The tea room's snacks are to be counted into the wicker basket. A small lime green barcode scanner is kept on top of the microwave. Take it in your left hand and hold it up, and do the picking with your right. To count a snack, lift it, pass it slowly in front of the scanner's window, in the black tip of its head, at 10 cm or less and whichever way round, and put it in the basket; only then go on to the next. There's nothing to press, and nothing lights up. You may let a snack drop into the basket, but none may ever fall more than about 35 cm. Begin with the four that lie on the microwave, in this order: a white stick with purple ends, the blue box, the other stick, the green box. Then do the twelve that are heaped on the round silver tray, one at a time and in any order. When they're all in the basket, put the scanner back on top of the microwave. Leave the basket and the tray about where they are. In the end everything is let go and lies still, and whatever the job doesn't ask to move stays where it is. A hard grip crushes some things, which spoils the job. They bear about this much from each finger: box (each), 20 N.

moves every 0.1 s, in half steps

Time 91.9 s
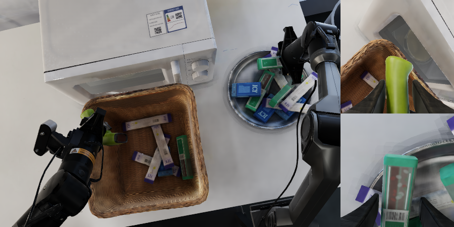C577 R567714334491599512512513402048 L443660279491573567551445566031

R488508501502500502494
R488504499502500502494
R488504499502500502494
R488504499502500502494
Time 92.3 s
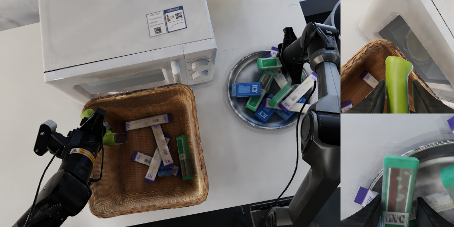C577 R567715334491599513512514402040 L443660279491573567551445566031

R490500501502500502494
R494498500500500502494
R496498500500500502494
hold
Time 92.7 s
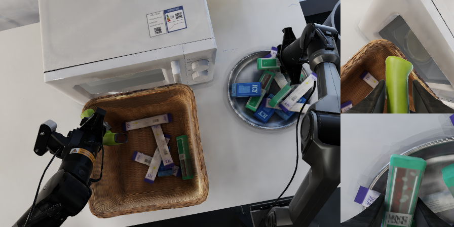C577 R567715335490599513511514402035 L443660279491573567551445566031

hold
hold
R500484498500500500507
R502470496
R502448498502500498500
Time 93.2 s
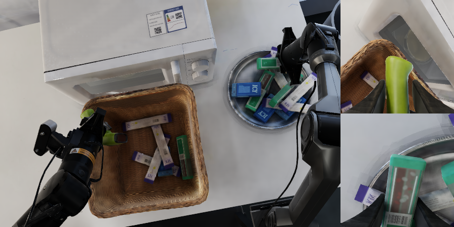C577 R566714334490599513511514402035 L443660279491573567551445566031

R504430500506500498500
R496408496510498499500
R486392491514494497500
R459392474516484497500
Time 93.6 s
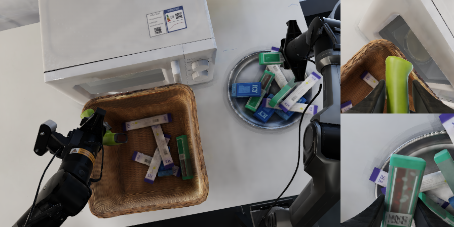C577 R565700333490598519513520403035 L443660279491573567551445566031

R436402454518474497500
R421414441516468497500
R417418439518464497500
R415416443520466497500
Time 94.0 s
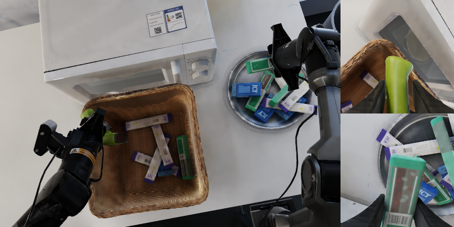C577 R552686323487596524529527408035 L443660279491573567551445566031

R415414445522466497500
R415414447522466497500
R415414445522466497500
R417416443522464497500
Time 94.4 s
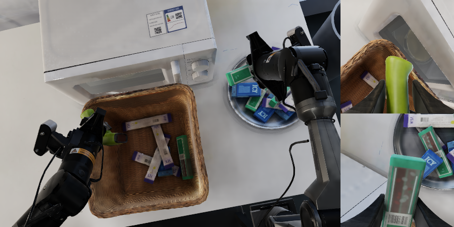C577 R536671314482593533546537419035 L443660279491573567551445566031

R417418439520464497500
R419420439518464495500
R421420437518466495500
R452444461514478495500
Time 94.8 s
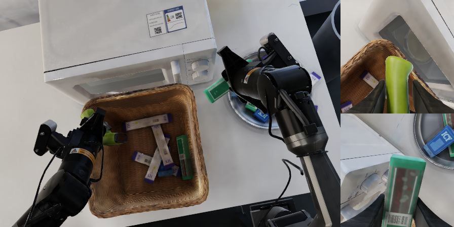C577 R521660303475590537561544434035 L443660279491573567551445566031

R481464485510490497500
R502480502506498498500
R508486504
R508486506
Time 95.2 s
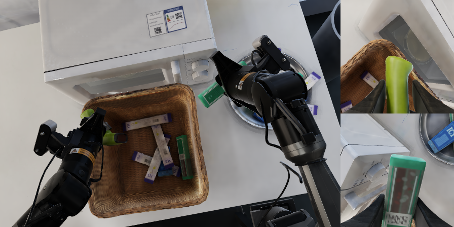C577 R519658302474589537563545436035 L443660279491573567551445566031

R508486506
R506488504
R506492502
R504496502
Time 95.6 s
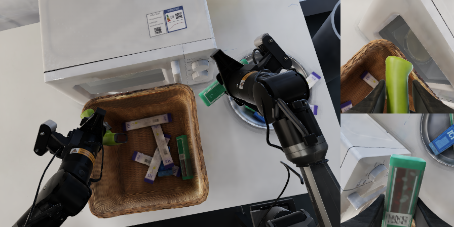C577 R520656302475589539563546437035 L443660279491573567551445566031

hold
hold
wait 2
R473496488504492498500
R445490477508484496500
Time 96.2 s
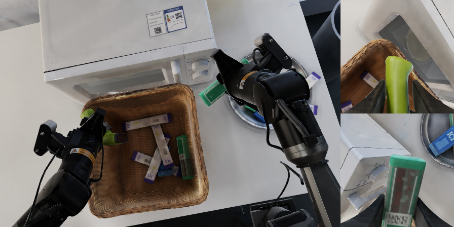C577 R519656302475589539565545439035 L443660279491573567551445566031

R426486468510480499500
R418484467510478499500
R416482469512478501500
R417480471514480501500
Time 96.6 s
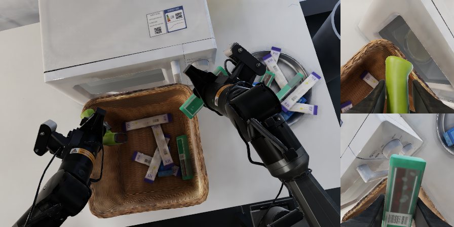C577 R508654296472588539573546449035 L443660279491573567551445566031

R415482471514480501500
R415480471514480501500
R415482471512478501500
R416490467512476501500
